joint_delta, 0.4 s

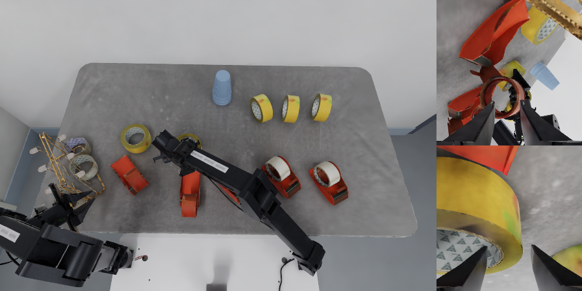R joints 54 142 125 -42 16 -153, 386 158 45, 48 22 -85, -40 92 1, 38. L joints 74 78 51 -91 52 -4, 170 385 157, 67 -50 -56, 72 24 65, 22. Camera 0 1 907, 42 -1 -91, 1 -100 1

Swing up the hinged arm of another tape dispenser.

R506473489456508505501 L375419486509557564501
